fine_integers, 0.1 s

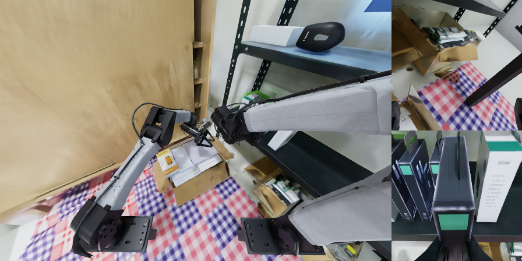R 321 -254 538, 51 -79 -34, -84 -54 -1, 15. L 381 -84 368, -44 -86 -26, -81 26 53, 98. Camera -6 0 863, 69 1 -72, 1 -100 0
32106,-25385,53803,19243,-10641,13598,1482,38125,-8357,36823,13688,-12410,3634,9820

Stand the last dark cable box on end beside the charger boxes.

31600,-25995,53875,18957,-10485,13621,0,38188,-7669,35696,13918,-12495,3474,9774
